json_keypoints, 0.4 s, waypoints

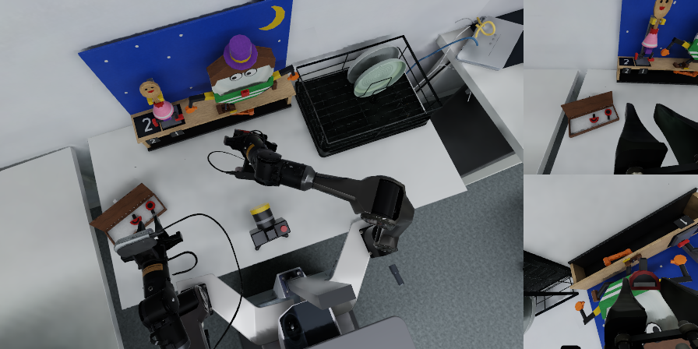R 384 7 223, 72 5 -69, 29 88 37, 43. L 214 307 265, 89 4 -46, 4 -100 -1, 32. Camera 23 72 1080, 26 -8 -96, -32 -95 0
{"right": {"points": [297.3, 0.8, 306.2, 375.0, -20.4, 211.8, 393.1, 35.1, 235.2]}, "left": {"points": [107.5, 301.8, 319.3, 215.3, 280.9, 264.3, 213.2, 333.0, 265.0]}}

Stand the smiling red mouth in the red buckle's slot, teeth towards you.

{"right": {"points": [344.0, -30.9, 309.7, 448.7, -43.7, 251.7, 450.6, -24.0, 254.3]}, "left": {"points": [107.6, 301.8, 319.4, 215.4, 280.5, 264.4, 213.2, 333.5, 265.1]}}
